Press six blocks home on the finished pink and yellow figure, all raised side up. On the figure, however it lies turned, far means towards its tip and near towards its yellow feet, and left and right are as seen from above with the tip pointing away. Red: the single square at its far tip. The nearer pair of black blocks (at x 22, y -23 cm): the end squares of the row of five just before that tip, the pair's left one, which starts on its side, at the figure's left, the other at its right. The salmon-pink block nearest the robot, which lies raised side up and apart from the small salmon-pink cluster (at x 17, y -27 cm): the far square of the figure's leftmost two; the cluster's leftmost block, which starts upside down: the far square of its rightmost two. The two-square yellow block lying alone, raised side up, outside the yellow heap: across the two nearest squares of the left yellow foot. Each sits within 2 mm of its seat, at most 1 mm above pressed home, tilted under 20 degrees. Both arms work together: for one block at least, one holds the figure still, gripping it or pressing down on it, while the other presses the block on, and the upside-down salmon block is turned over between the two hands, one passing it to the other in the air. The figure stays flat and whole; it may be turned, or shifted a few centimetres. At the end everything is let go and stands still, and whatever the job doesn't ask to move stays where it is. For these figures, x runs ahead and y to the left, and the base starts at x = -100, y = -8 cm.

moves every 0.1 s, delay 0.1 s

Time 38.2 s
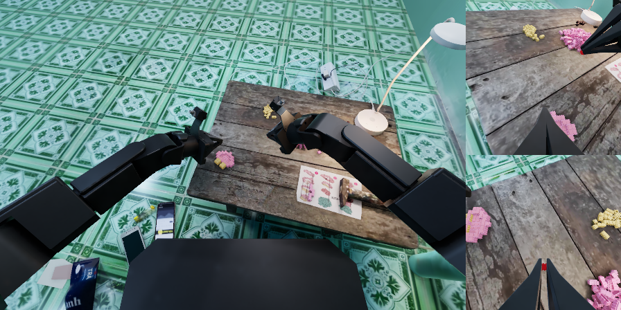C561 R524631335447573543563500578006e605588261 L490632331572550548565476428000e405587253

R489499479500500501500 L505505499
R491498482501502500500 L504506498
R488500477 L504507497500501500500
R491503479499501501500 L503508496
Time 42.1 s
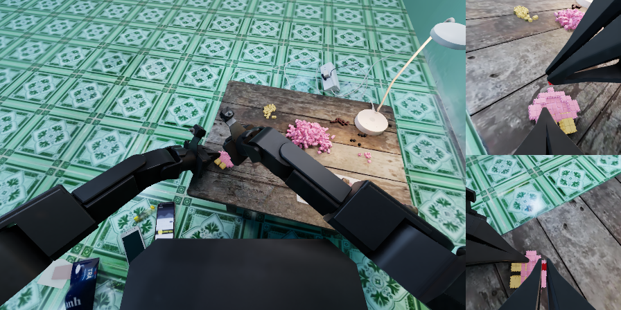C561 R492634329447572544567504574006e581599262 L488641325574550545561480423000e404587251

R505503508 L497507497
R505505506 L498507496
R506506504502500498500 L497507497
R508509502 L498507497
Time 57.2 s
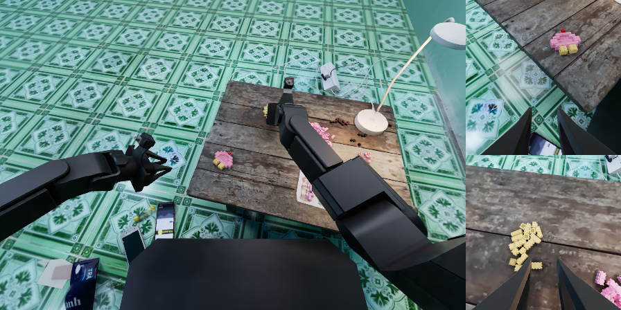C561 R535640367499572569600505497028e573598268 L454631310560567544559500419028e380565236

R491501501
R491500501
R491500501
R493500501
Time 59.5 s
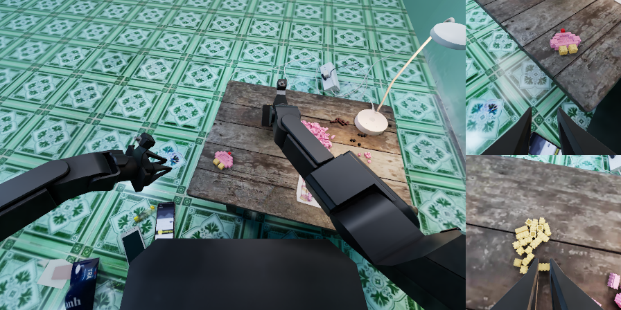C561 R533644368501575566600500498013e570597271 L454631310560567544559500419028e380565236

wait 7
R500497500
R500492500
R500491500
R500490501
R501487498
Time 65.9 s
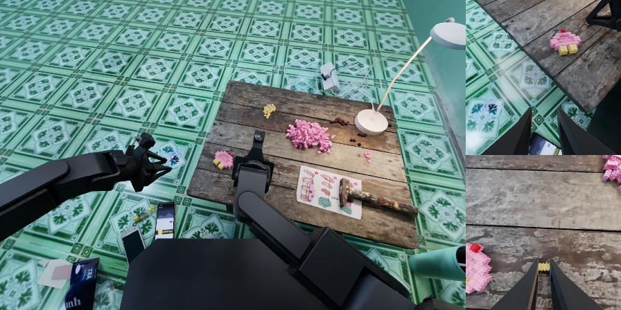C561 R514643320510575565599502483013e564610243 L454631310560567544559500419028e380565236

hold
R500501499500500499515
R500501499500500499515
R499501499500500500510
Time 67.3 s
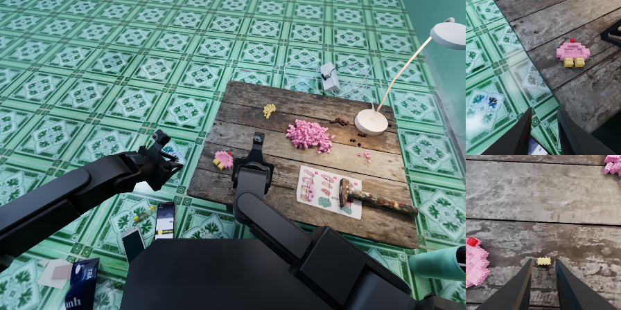C561 R514643318510576564599501483026e565609244 L463631312548570553574500433028e386574235

R505486505501499500475 L533495501500492496500
R508481505501498500475 L529499505500486499500
R508482507503498500487 L532499500500493496500
R512481507503497500500 L538497498499494496500
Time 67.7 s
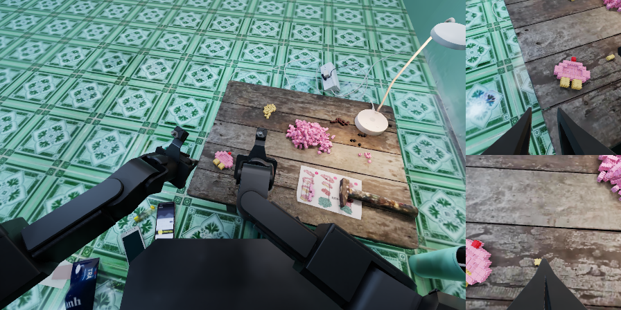C561 R516639319509577563599501484000e568608246 L474630314541568561584498446028e396585236

R518480505501495500500 L528502503498488500500
R531478510503495499500 L546502500498488496500
R535480512503494500500 L549505498498488497500
R523488506501496501500 L530505498498493498500
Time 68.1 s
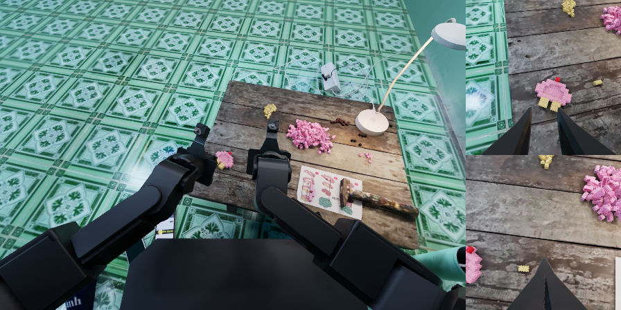C561 R523634321505576564600499492000e578606248 L486629316530568567592497462028e410596238

R527490508502498501500 L527508499497493498500
R529494510502495502500 L524510502497488501500
R528494508502498500500 L530508499498493499500
R534497506501499499500 L535506498498494498500
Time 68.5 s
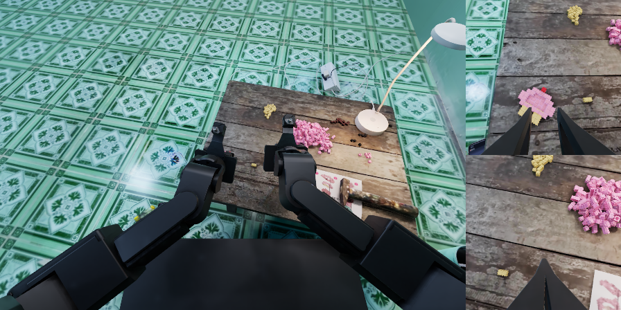C561 R533632324500576565600500499000e589602247 L496629318521568570597494476028e425604239

R530498506500495501500 L526508503498488501500
R526497504 L528509500497492499500
R534498505501499499500 L531508499497496499500
R530500504500495501500 L520510503498493502500
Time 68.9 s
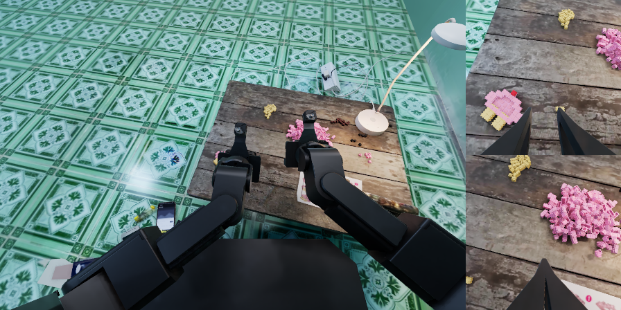C561 R544632327498576565600500504000e600598246 L506630318514569571599492488028e441608241

R527500501 L518511502498495502500
R534502501500499499500 L520506501498498500500
R530504501499495501500 L512507504498498502500
R528504500499498499500 L509506504
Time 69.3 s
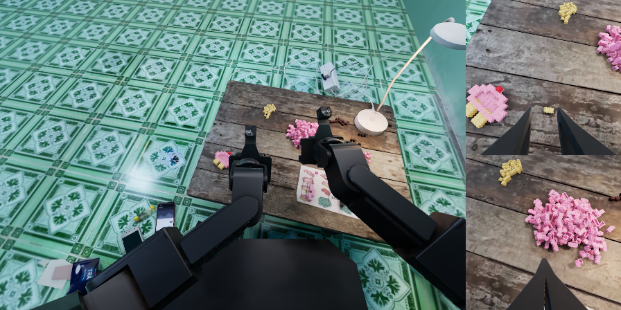C561 R552631330491575565599502512000e609593244 L511633318508571570600493496028e449609241

R536503503499499498500 L508503503
R533506503498496500500 L504504502500501501500
R531506501 L503504502
R538505503499500497500 L503505502499502501500e498497510
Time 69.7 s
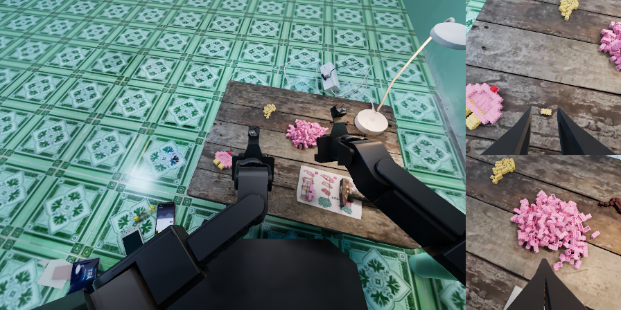C561 R563631332487575565598502518000e617587242 L513635319506572569600494497028e452609242

R534506503499495500500 L504506502499503501500e496497511
R532506501 L501504504501503503500
R541505503499500497500 L496508503499502503500
R534505504499496500500 L496510502498503503500
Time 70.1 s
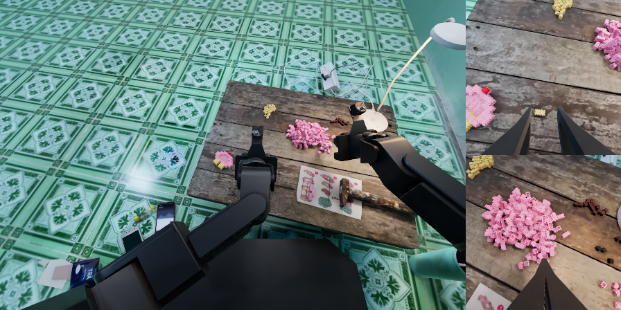C561 R574631334484575564597501523000e624580241 L515636319509573568600494494028e451608244

R530505503 L497508502499502502500
R540503506499501497500 L496507502
R534501508500496500500 L497507501499501502500
R532500508 L497507501499502502500
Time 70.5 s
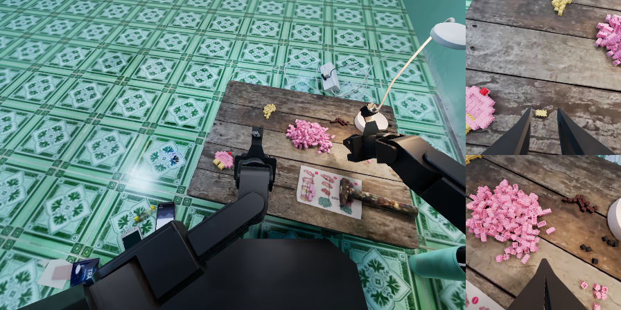C561 R582633334479576561595502531000e629575240 L515637319509573568600495492028e451608245

R535501510500502498500 L497507501499502502500
R523503509501498500500 L496507502499501503500
R519503507 L497506502
R520504506 L497506502
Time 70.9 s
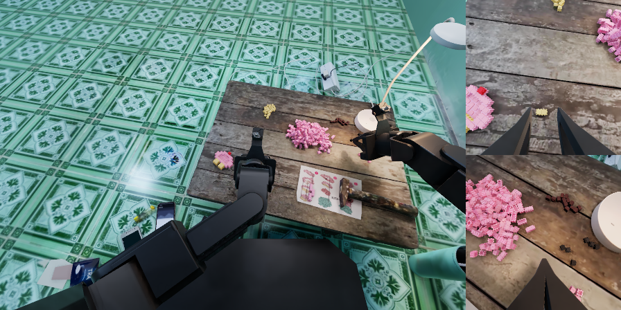C561 R591635337477576560594501534000e631572241 L515638319509574567599496490028e450608245

R513504506500500500500 L497506502499502502500
R509504506 L498505502e495497508
R506504505 L496504503
R500506503 L497503503
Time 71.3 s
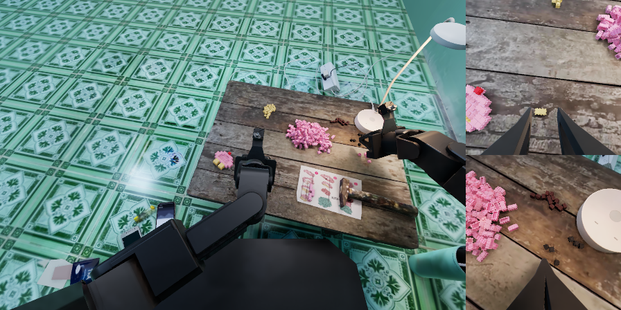C561 R596636339478576561594500534000e632571242 L515639319510574566599496489029e450608246

R499507503 L497504501
R499507504 L497504501
R496508504 L497503502
R496507504 L498502502
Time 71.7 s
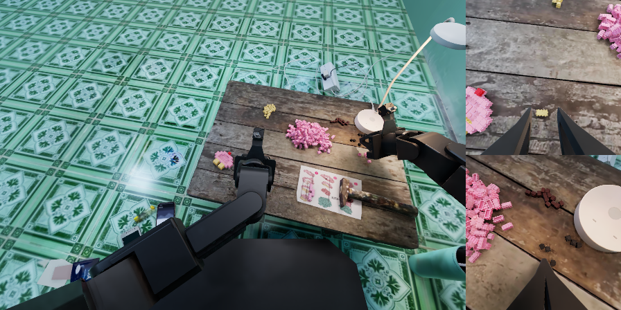C561 R597638339479577561594500533000e631571243 L514639319510575566599497488029e449607247

R497506504
R498505504
R497505503
R497504503
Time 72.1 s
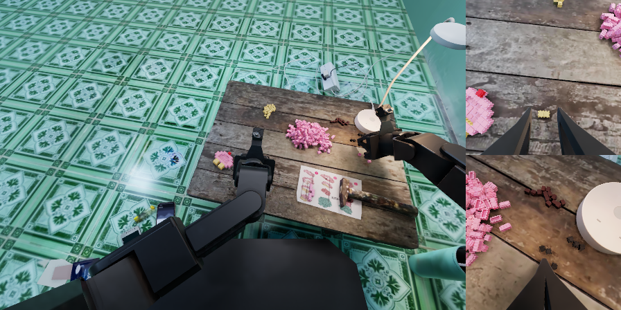C561 R597640340479577561595501533000e630572244 L514640319509575566599498488029e449607247

R496504503
R497502503
R497501502
R497501502
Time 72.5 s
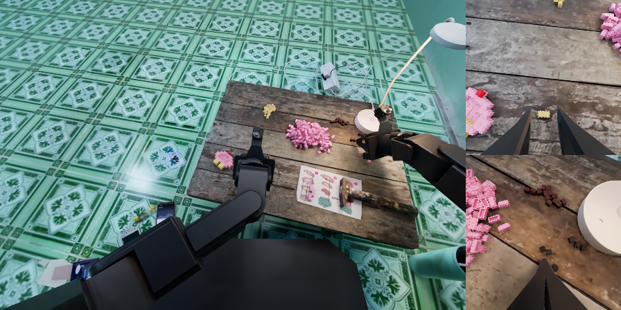C561 R596641340479577560595501533000e630572244 L514640319509575566599498488029e449607247

R497501502
R497501502
R498501502
hold
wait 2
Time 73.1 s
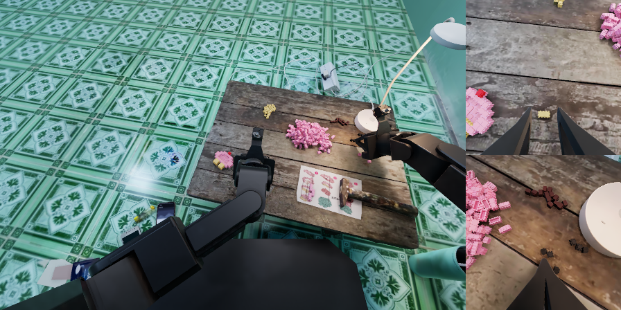C561 R596641341478577561594501533000e629573245 L514640320509575566599498488029e449607247

hold
R499502501 L500502500
R499504502 L500504500
R499505502 L500506500499501501500
R499505502500499500500 L500506499
R500506502 L499505500499502501500
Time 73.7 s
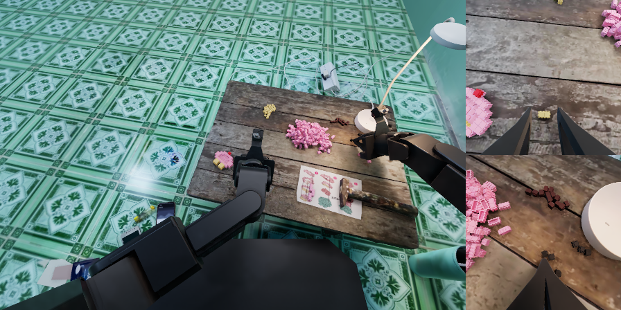C561 R595642341478576561594501534000e628573245 L514641319509575565599498488029e449607247

R501505502 L500505500
R499504504 L499505501500502501500
R498502506 L501506501
R497500509 L499503501
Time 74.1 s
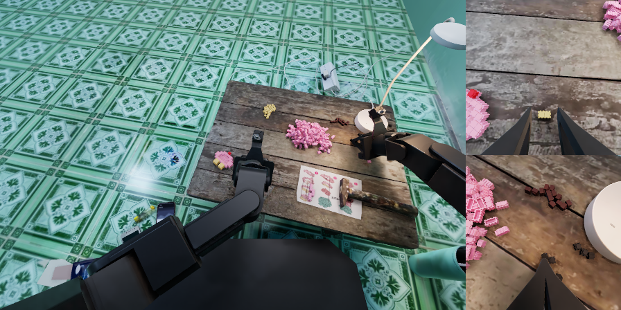C561 R595644343478576561594501534000e627574247 L514643319511576564599499485029e448607247

R498500508
R498501507
R498502507
R499497504
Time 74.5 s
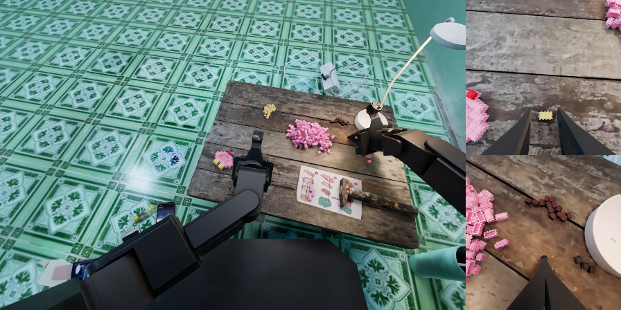C561 R593643346478576561594501534000e626575249 L514644320510576564599499485029e448607248

R500493501
R500490499
R499490500
R499490500501499501522
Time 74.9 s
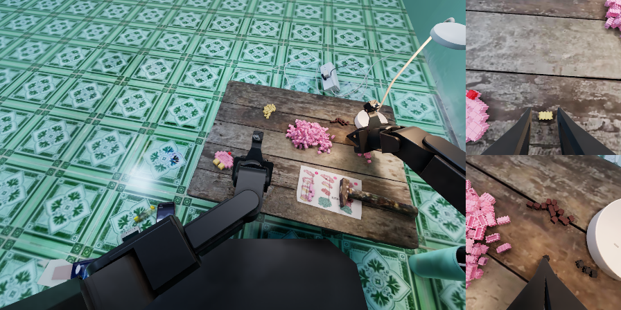C561 R592643347478577560594500534000e625575250 L514644320510576564599499485029e448607248

R502490499500500500522
R503487499500500500517
R503486500
R504488501
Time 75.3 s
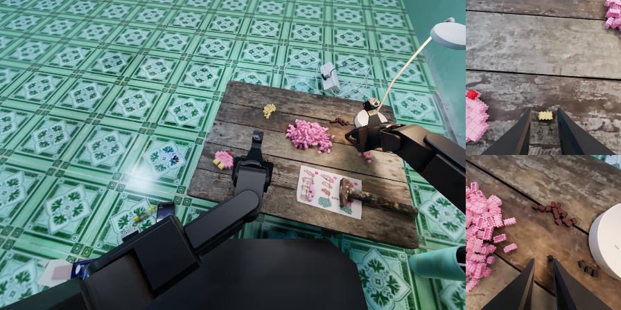C561 R591641346477578559594500535021e626574250 L514644320510576564599499485029e448607248

R504490502
R504492501
R504492502
R504492501
R504492501
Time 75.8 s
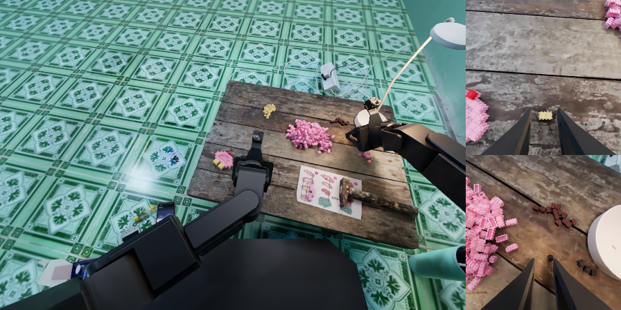C561 R591640346477577559593501536021e626574250 L514644320510576564599499485029e448607248

R503495501
hold
hold
hold
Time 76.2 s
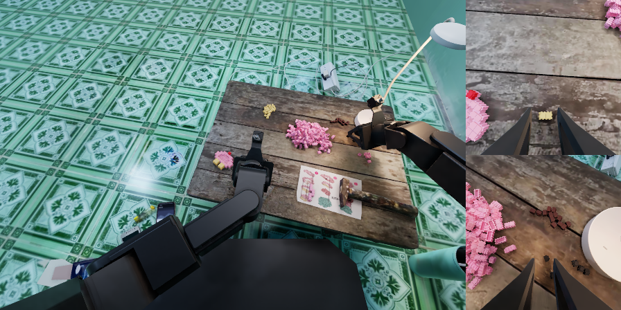C561 R592638347477577560594500535021e627573249 L514644320510576564599499485029e448607248

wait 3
L500500501501500501500
L499499501503500502500
hold
L501502498
L501502499
L501502499
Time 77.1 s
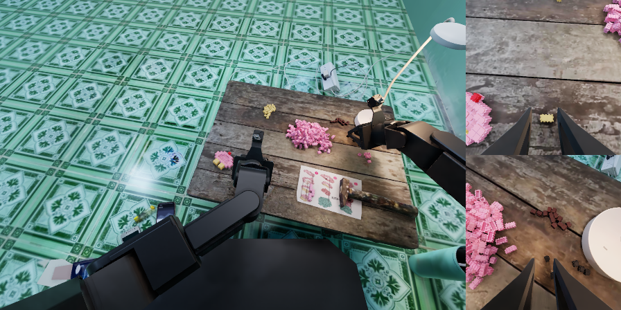C561 R592638347477577560594501535021e627573249 L514643320510574566599501485029e448607248

L501502499
hold
hold
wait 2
L500500500500500500482
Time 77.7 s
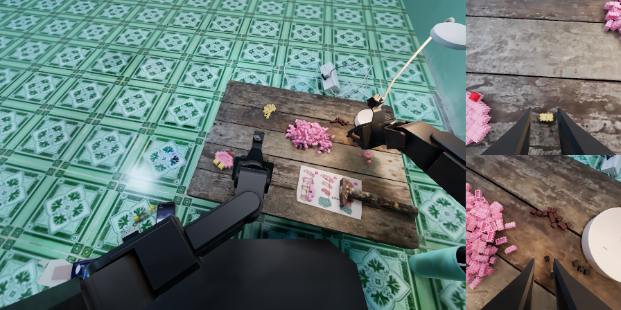C561 R592638347477577560594501535021e627573249 L514643320509575566599501485029e448607248

L500500500500500500482
L501500500500500500491
hold
hold
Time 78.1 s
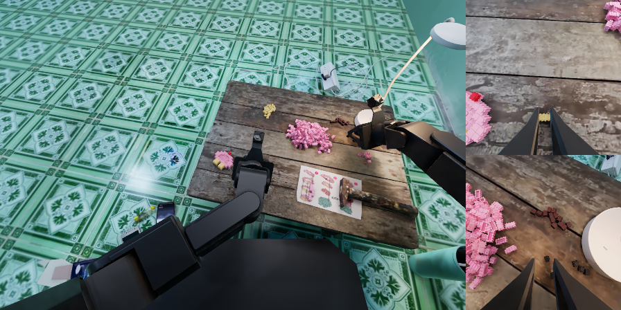C561 R592638347477577560594501535021e627573249 L514643320509574566599501485013e448607248

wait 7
R501500500499502500500 L500496500
R500500500498503500500 L500492500
R498500501497506501500 L501490500
R498501501496509502500 L501490501
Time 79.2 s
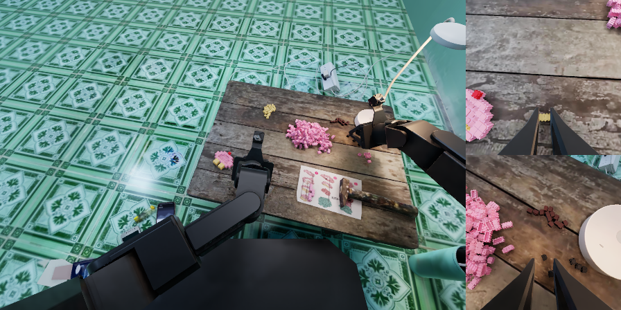C561 R594638347480578559595501531021e627573249 L513643319508576565599503485013e448607248

R495500502494511503500 L499483503501503499500
R490502501492513503500 L496478505502505499500
R488501502492514503500 L487473510504508499500
R489498504493514504500 L481473510503511499500
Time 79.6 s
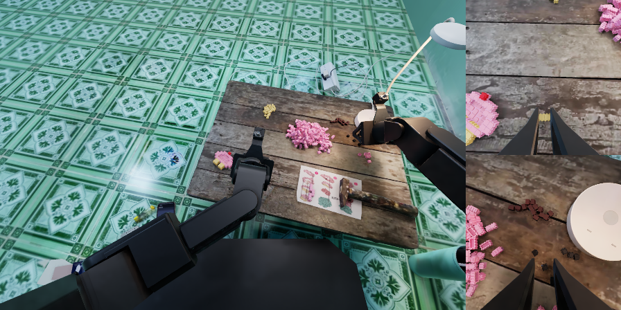C561 R596639346491585553599503511021e625576250 L513638320511576564598502480013e444605250

R490495507494514504500 L472476512503515498500
R492494509493515503500 L467478515504518498500
R491495508497508502500 L473483514504509499500
R492496508497507502500 L472487516503507499500
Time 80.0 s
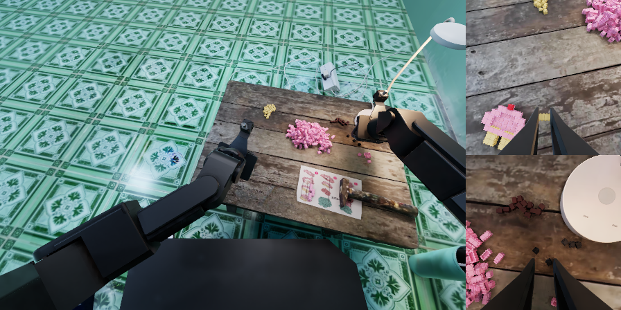C561 R595639346498590544599507490021e620579254 L503633322525575561591503459013e427599253

R498500503493513502500 L478490512502515497500
R495497508497509501500 L470491514504508500500
R496499507496509501500 L466496516503504501500
R500502503491514501500 L482499507501510498500
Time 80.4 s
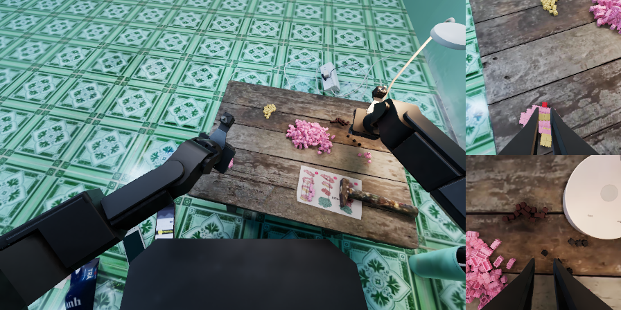C561 R593638347501593537597508476021e616581258 L494632325536573558583503445013e413592254

R497500506491516502500 L480502506500507500500
R496499507492516501500 L474507508500502502500
R498501505491515501500 L489506503
R497503504491515501500 L494503502499500499500
